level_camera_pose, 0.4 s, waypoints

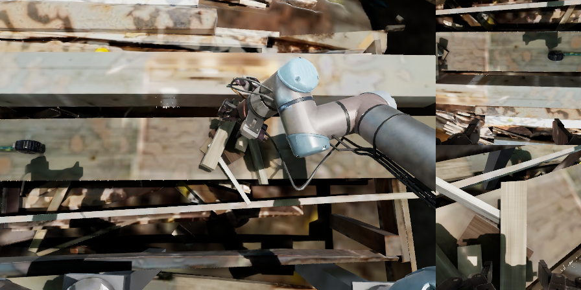R 28 781 233, -43 90 -9, -82 -35 44, 61. L -396 375 119, 2 88 48, -100 2 1, 88. Camera 1548, -1 97 23, 100 1 0
R507695308457590491418465544061 L401594280502588548400502501088

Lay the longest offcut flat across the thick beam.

R503704307457590491418465545060
